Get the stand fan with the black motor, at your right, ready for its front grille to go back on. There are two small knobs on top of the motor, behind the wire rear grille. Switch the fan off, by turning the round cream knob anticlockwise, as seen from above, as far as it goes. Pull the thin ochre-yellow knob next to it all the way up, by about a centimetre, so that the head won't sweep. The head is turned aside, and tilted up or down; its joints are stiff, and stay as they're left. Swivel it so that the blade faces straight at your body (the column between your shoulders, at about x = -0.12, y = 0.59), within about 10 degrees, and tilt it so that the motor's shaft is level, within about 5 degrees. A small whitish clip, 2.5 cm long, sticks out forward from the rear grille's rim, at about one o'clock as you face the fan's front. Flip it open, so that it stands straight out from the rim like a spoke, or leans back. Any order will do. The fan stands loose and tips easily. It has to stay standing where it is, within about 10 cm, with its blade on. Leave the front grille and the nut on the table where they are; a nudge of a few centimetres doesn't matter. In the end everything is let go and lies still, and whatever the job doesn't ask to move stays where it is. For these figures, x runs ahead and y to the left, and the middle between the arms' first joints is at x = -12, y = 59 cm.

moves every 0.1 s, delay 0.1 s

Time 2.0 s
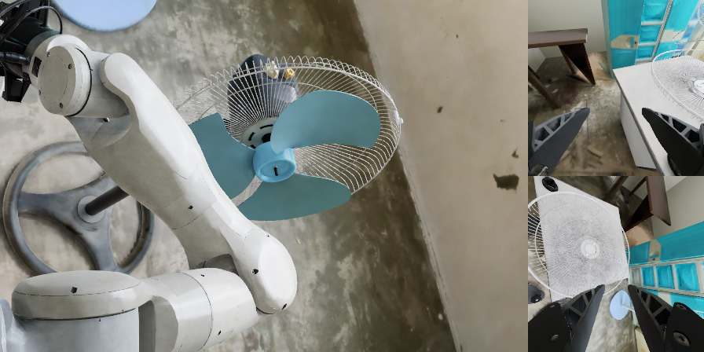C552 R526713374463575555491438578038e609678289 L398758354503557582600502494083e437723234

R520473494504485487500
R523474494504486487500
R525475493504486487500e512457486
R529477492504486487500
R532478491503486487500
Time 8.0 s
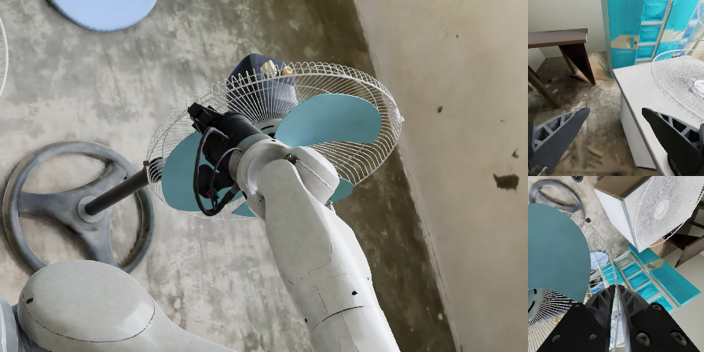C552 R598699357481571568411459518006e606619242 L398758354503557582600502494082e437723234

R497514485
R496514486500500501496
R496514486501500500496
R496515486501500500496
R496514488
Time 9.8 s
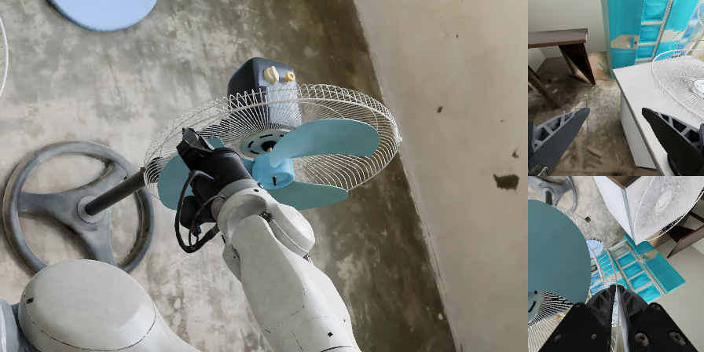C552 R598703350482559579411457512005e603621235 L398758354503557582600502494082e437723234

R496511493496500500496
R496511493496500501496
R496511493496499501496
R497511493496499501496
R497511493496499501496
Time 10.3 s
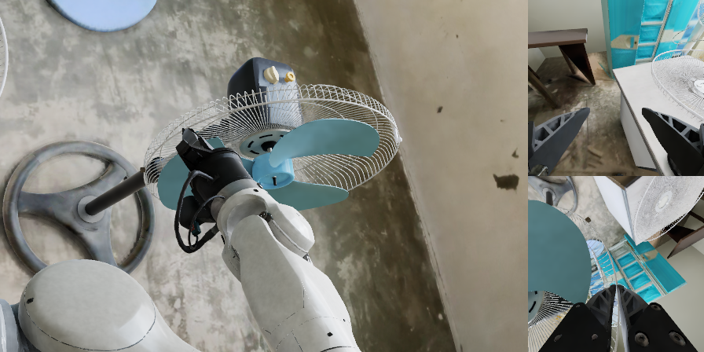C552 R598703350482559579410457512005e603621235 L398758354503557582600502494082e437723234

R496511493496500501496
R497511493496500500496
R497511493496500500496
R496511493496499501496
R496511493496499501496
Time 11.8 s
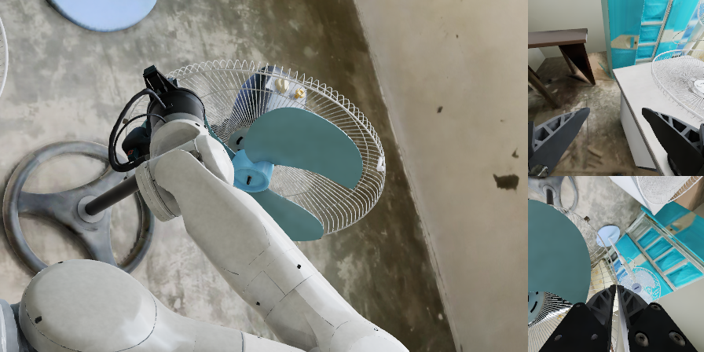C552 R591703370519558579425457550005e615636257 L398758354503557582600502494082e437723234

R501504528499518501496
R503504529499518501496
R505504528499518501496
R507504528498518500496
R510504528498519500496
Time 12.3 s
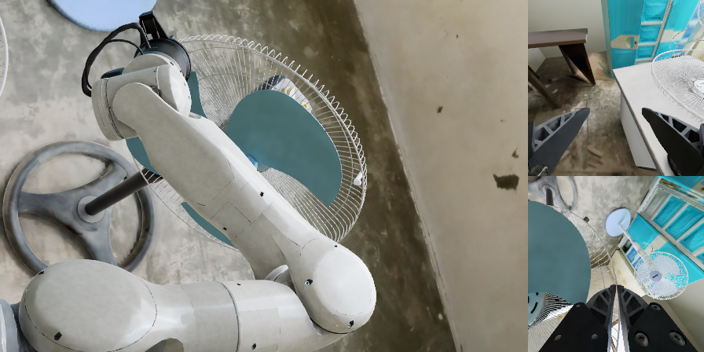C552 R591703384542558569445456571005e616653283 L398758354503557582600502494082e437723234

R511504528499519501496
R512504523499517501496
R512504519499515501496
R508504509499508501517
R504504502499503500517
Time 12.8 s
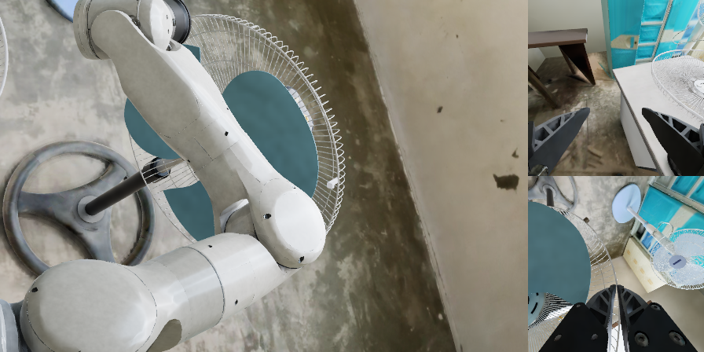C552 R595703396559559555466456583006e608663301 L398758354503557582600502494082e437723234

R502502499499501500512
hold
hold
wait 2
R491490492
R482482484
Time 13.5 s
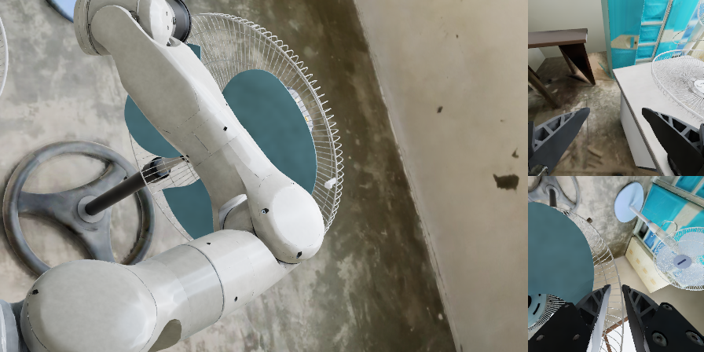C552 R596704396560560553468457584020e607661302 L398758354503557582600502494082e437723234

R485472485495495496500e501448501
R492468487490490493500e502456495
R498466489488486492500e505470488
R500469492489486493500
R503474491488487495500
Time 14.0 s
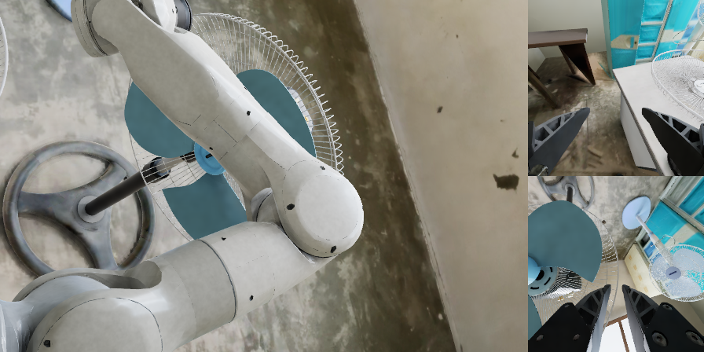C552 R591693390557564553452474584020e608645301 L398758354503557582600502494082e437723234

R505474490488487496500
R508474488489486496500
R509474487489486496500
R511475486490486497500
R513474485490485498500
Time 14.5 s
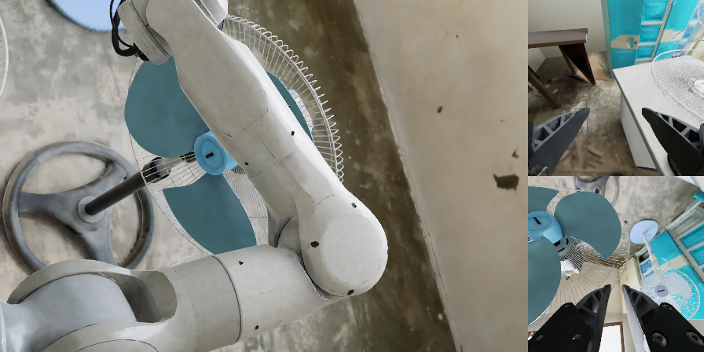C552 R594681384549571550430497572020e612640291 L398758354503557582600502494082e437723234

R515477484490485499500
R517474484490485499500
R520475482490484499500
R522475483492485499500
R521479483492485500500e498472465
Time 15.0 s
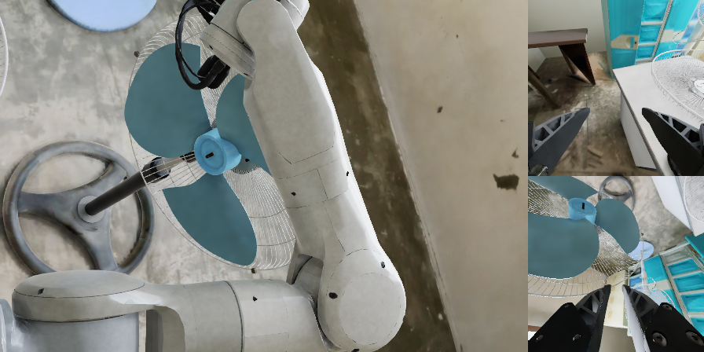C552 R601671375537580547413513547020e615637277 L398758354503557582600502494082e437723234

R523480481492485500500e493461462
R528483478491485499540
R526487479491484500540
R530488477491485499528
R531491473488480500510e434420482
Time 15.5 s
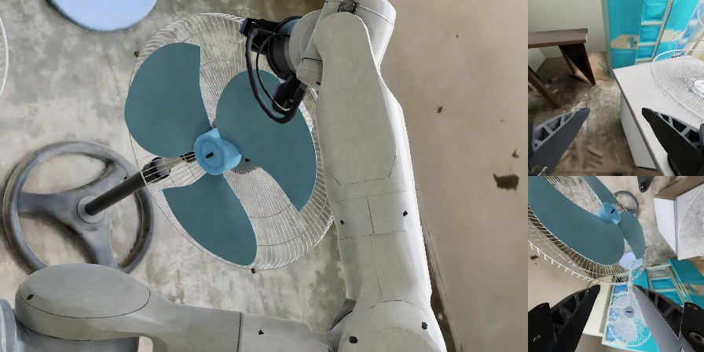C552 R611663368524585546403516521056e609618261 L398758354503557582600502494082e437723234

R536488465486475500500e444438489
R540487456483472500500e456454493
R545489448481469501500e461462500
R548492441479467501500e466468507
R540496442480473501500e471473508
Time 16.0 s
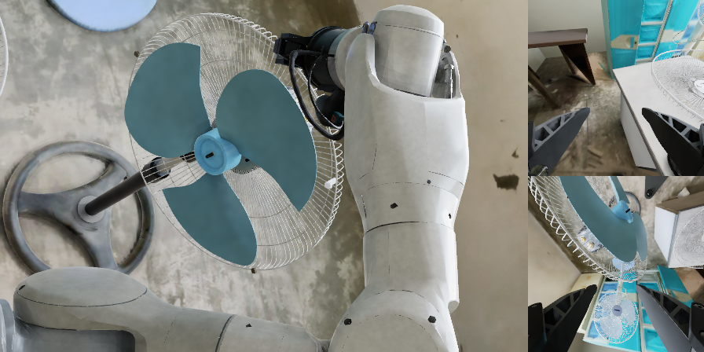C552 R619659367513586549401516499062e597603257 L398758354503557582600502494082e437723234

R542500436479472500500e480481512
R543502438480472501500e492491515
R542505447484475501500e502501517
R535506463490482501500
R524506481495489501500
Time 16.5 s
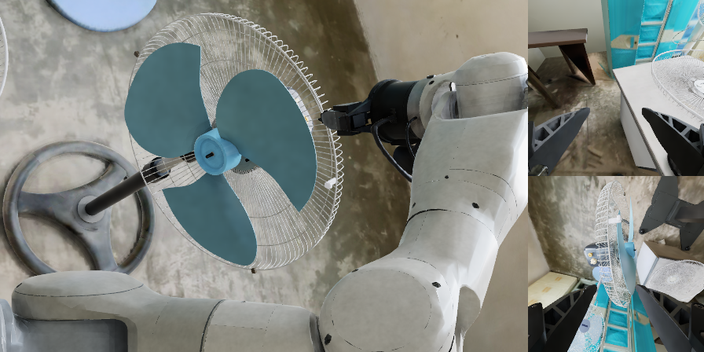C552 R635659348495595532411510456062e593598262 L398758354503557582600502494082e437723234

R511503493498494501500
R509503495499495501500
R508504494499494501500
R509505493499495501500e501501508
R508504494499496501500e499499508
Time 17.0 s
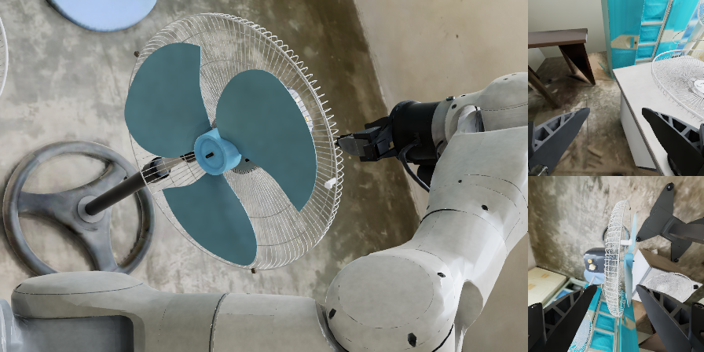C552 R641660343490595528417507445062e597601265 L398758354503557582600502494082e437723234

R508504494498497500500
R506504496499496500500
R506505495499496501500
R506504495499496501500
R504502497
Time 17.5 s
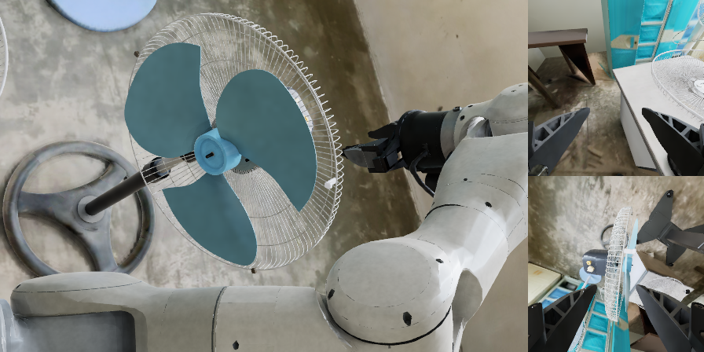C552 R644662341487596526421506439062e598602268 L398758354503557582600502494082e437723234

R501501499e497497504
Re497497503
R501502499
R501502499
hold
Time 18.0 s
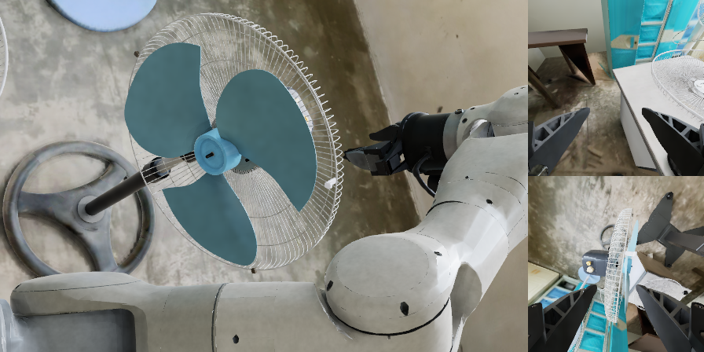C552 R645662341486596526422505438062e598603269 L398758354503557582600502494082e437723234

hold
hold
R501511504498502503496
R502522507496503505500
R500529508495504506500
R498527508496504506500
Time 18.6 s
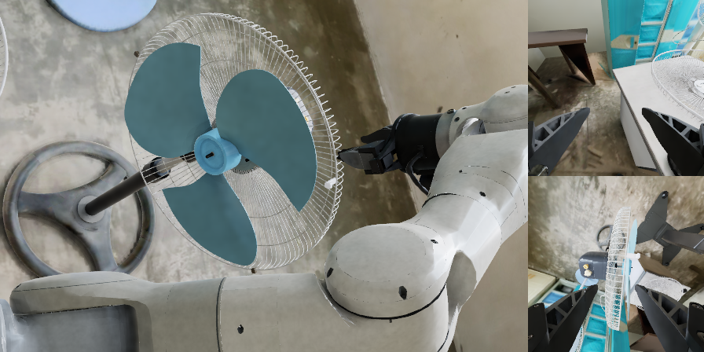C552 R645668342483596522420499440059e600605273 L398758354503557582600502494082e437723234

R496523506498502504500e501505514
R496519505e498499510
R498514500
R497510501
R498505501499500500460
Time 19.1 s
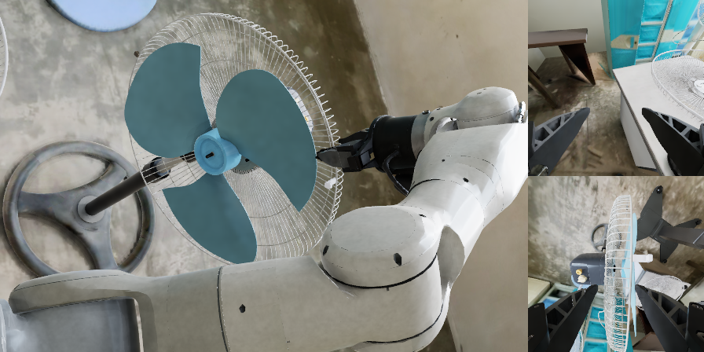C552 R644678345479596521418494442059e601608278 L398758354503557582600502494082e437723234

R498502500499500500460
R498502500500500501460
R499501500500500500470
R499501501500500500469
R499501501500500500469
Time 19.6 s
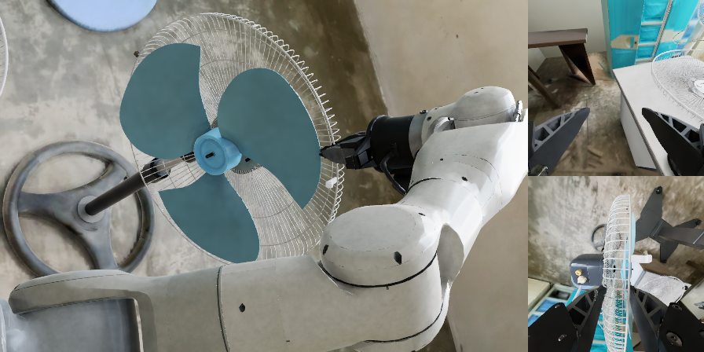C552 R644678345479596520418494443032e601607277 L398758354503557582600502494082e437723234

R495503497502498497490
R491505494504496494490
R486508491505494495490
R484510489504494496490
R483511488503495496490e486486484
R482511487502496496490e485486485
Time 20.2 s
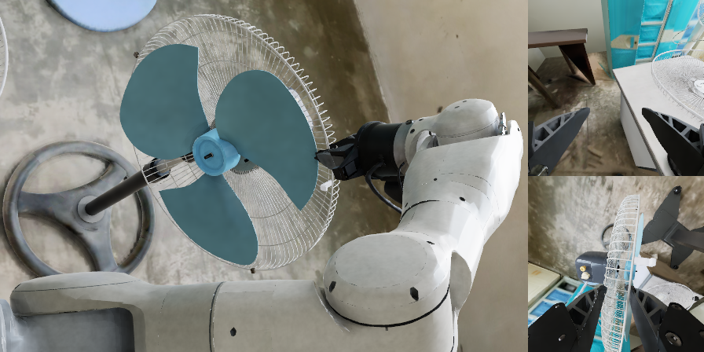C552 R641679343490595528422510438032e596601268 L398758354503557582600502494082e437723234

R483512487501497497490
R485511488501498498490
R487511489500498499490
R490509491
R491509492499498500490
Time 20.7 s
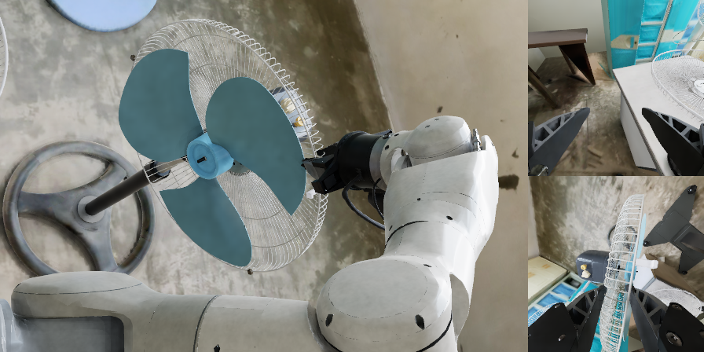C552 R637680340496594534425519437032e591596262 L398758354503557582600502494082e437723234

R491510491500498499490
R490511490500498499490
R490511489499498499490
R492510491
R494509492
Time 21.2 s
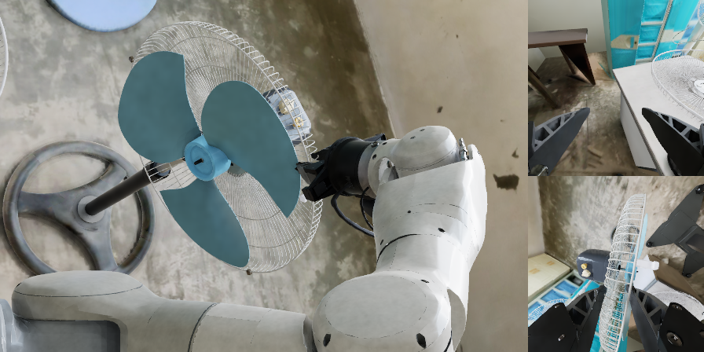C552 R635681339499593537427525437032e589595258 L398758354503557582600502494082e437723234

R495508493497500502490
R495508493497500502490
R495508493497499502490
R495508493497499502490
R495508493497500502490
R495508493497500502490
R495508493497499502490
R495508493497499502490
R495508493497500502490
R495508493497500502490
R495508493497499502490
R498503496499500501514
R501499499500500500512
R501484493498501497510
R502467488496502494500
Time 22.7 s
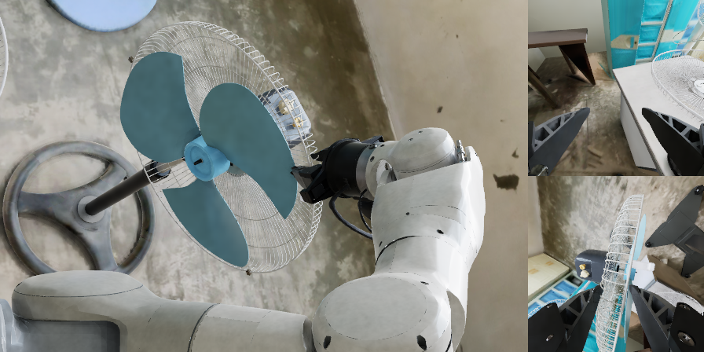C552 R635681338499593536427524437042e587594258 L398758354503557582600502494082e437723234

R497471487494504489490
R492486489492505487490e462479506
R486496489491504487461e461481511
R488498489490505486466
R487500490490505487481
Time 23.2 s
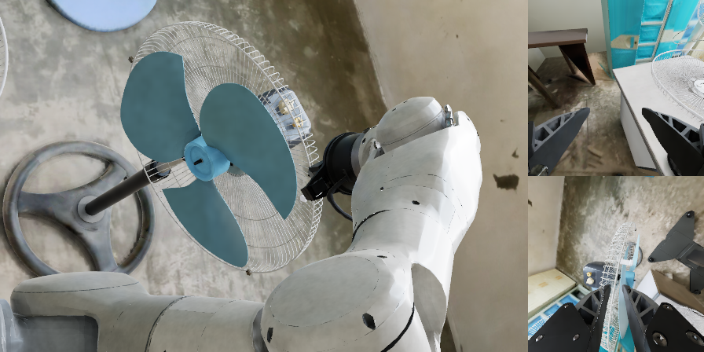C552 R632672332521595524427531439010e572586259 L398758354503557582600502494082e437723234

R487502492491504487500
R489504492491504486500
R490505492490505487500
R493504496494503493500
R496505498495502493500
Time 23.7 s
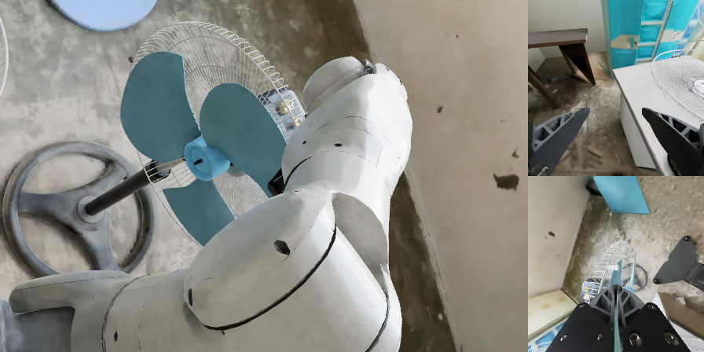C552 R627673328543590506429538440000e557582266 L398758354503557582600502494082e437723234

R499505496494503490500
R497505497494502491500
R499505498495502493500
R502506498495503493500
R503506498494503492500e489503522
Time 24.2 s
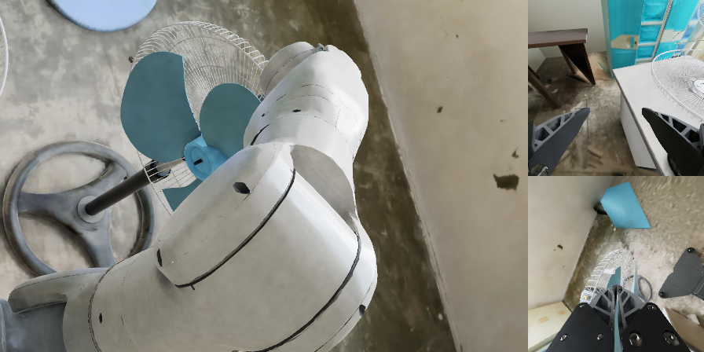C552 R627676326555583496432543441000e552582273 L398758354503557582600502494082e437723234

R502505499495502494500e490503519
R501502500498501497500
hold
hold
hold
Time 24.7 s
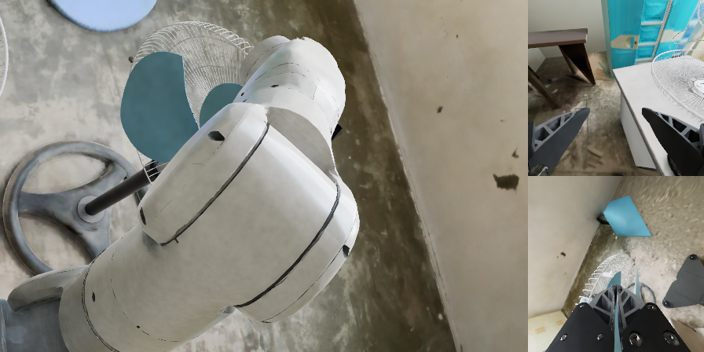C552 R628678326560579491433544440000e550583279 L398758354503557582600502494082e437723234

R510510500
R520521500499500500500
R514518498
R509510499
R508507501
R507502498
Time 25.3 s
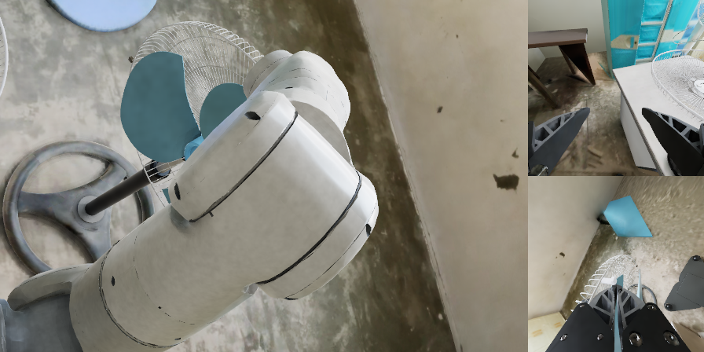C552 R633684326561579490433544440000e556584283 L398758354503557582600502494082e437723234

R506494496
R507488495
R508486495
R511487497
R513489500
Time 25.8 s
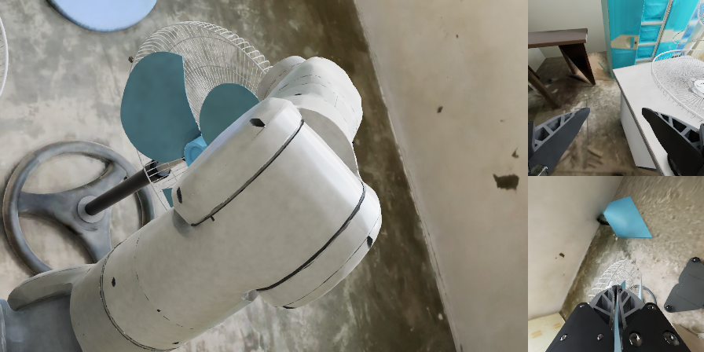C552 R636681323560579490433543440000e556584282 L398758354503557582600502494082e437723234

R514491503
R514494505
R511483511504504506500
R507471517507508511500e504502505
R511464527509510511500e509505511
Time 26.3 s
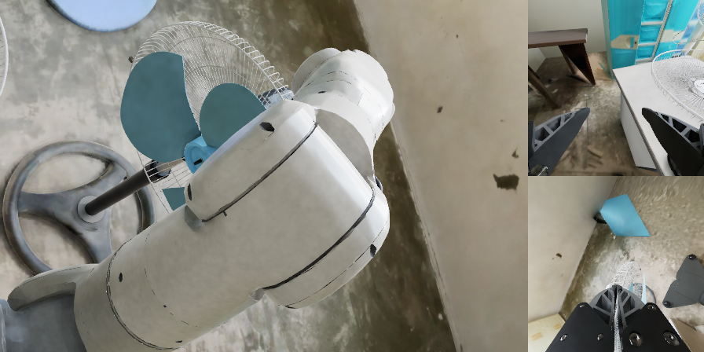C552 R641676326554583490428540444000e559585283 L398758354503557582600502494082e437723234

R512468531508510511500
R513475534508509511500
R514480534508509509500
R511487526506507506500
R510491528507506506500
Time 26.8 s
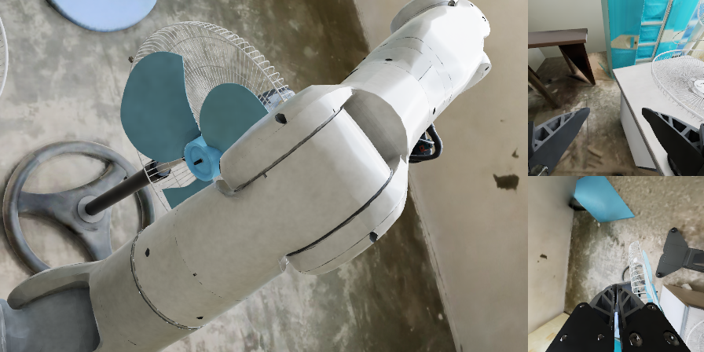C552 R646663341535593494412530462000e568589290 L398758354503557582600502494082e437723234

R510493533509508508500
R510495525507506506500
R510500525507506506500
R509505531510509509500
R510515531508508510540
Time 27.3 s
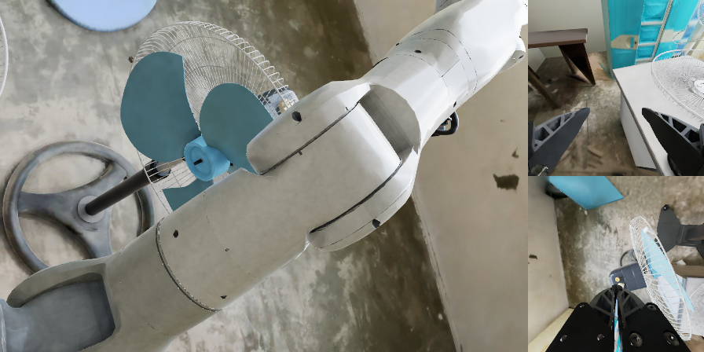C552 R649662355522598503405522478000e579598297 L398758354503557582600502494082e437723234

R510521528506506510540
R507516517503504506540
R505519511500501502524
R502526512499500502511
R503536511497500504500
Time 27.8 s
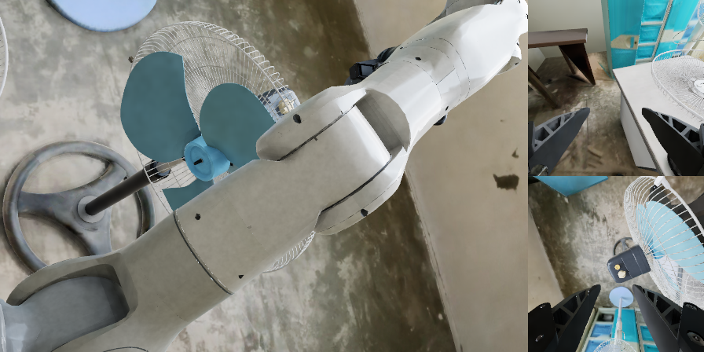C552 R652671365510599508402511486052e589611305 L398758354503557582600502494082e437723234

R503536508498500503500
R503536505
R500533503
R499523501499500501500
R499518501
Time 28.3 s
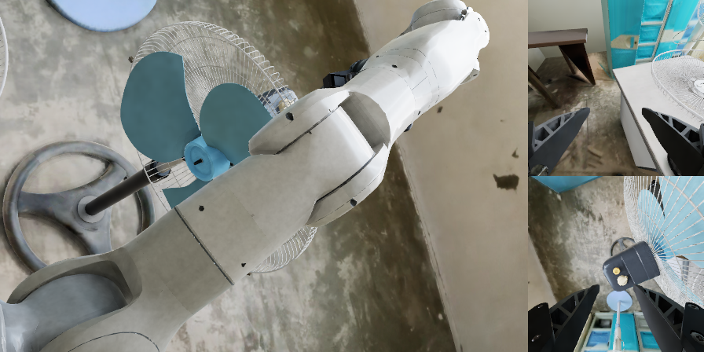C552 R653688368507600506401508486053e592620309 L398758354503557582600502494082e437723234

R501517501
R500518500
R500515500
R500512500
R500509500
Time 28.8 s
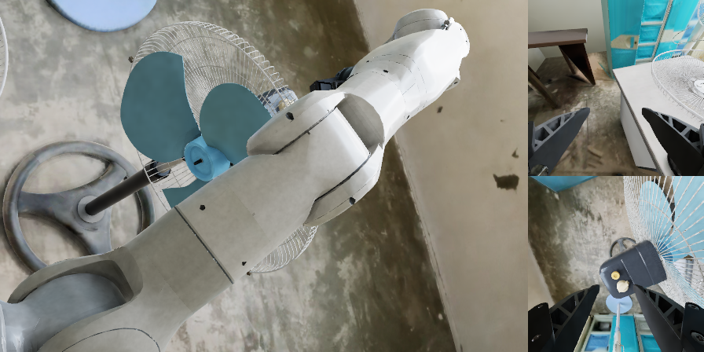C552 R653696369507600506401508486053e593622310 L398758354503557582600502494082e437723234

R500508500
R500508500
R500509500
R500508500
R500505500
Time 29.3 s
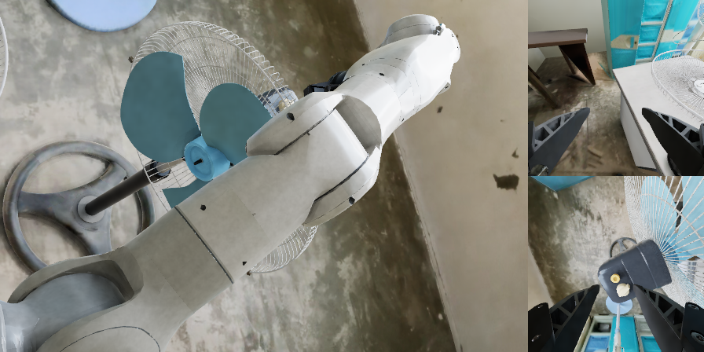C552 R654700369507600506401508486053e594623310 L398758354503557582600502494082e437723234

hold
hold
hold
R502512502499499501481
R503524503499499501481
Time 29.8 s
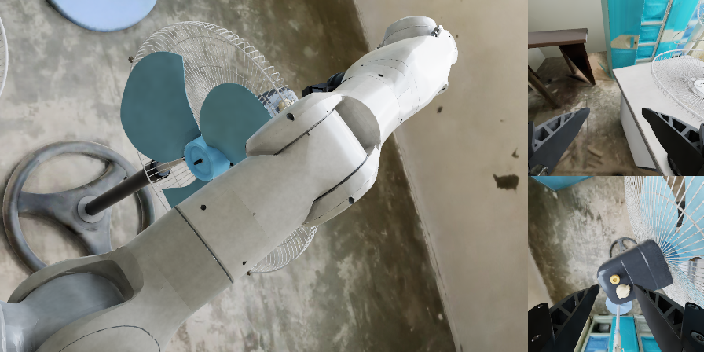C552 R654701369506600506401507486050e594624311 L398758354503557582600502494082e437723234

R503525502500499500489
R502518501
R500511501
R500508500
R500503501500500500465
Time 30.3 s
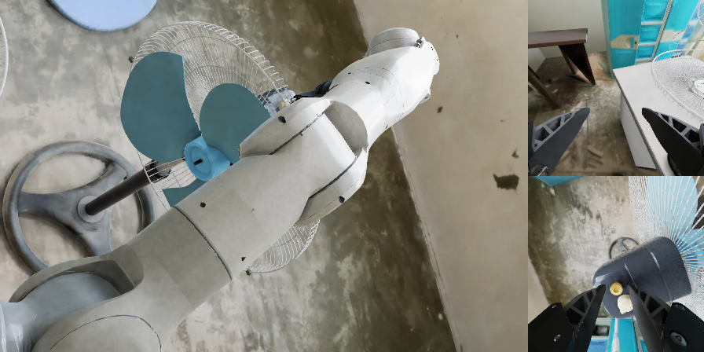C552 R654711370506600506401507485036e596630312 L398758354503557582600502494082e437723234

R501501500500500500465
R501499500500500500479
R502499500500500499483
R502499501500500499483
R501499501500500500483
R501496500
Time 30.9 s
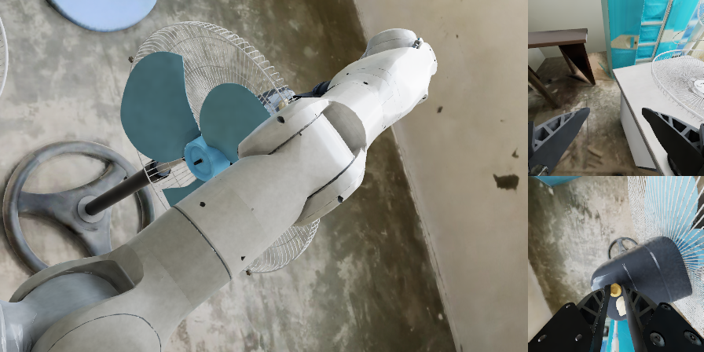C552 R654711370505600505401506485018e596631312 L398758354503557582600502494082e437723234

R502493500
R501491501
R502490501
R502490500
R502492500
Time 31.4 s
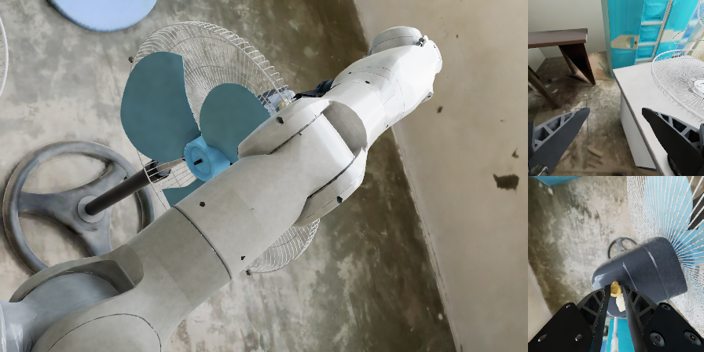C552 R654709370504600505401505485018e596630312 L398758354503557582600502494082e437723234

R501495501500500499516
R501495501500500499516
R501496501500500499513
hold
hold
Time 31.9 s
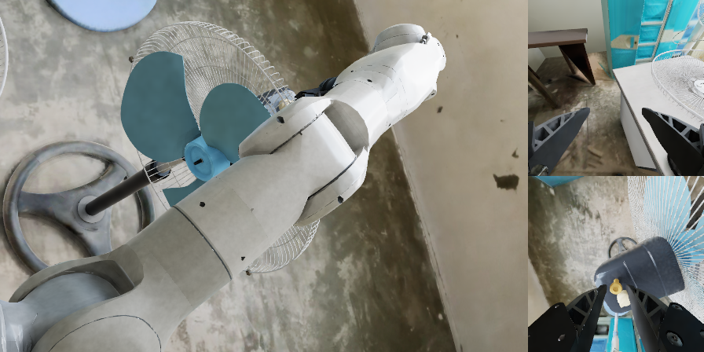C552 R654708370505600506401506485032e595630312 L398758354503557582600502494082e437723234

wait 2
R500490499500500500509
R499481499500500500509
R496486506500504500509
R494495512500508501505
R493501512500507501500
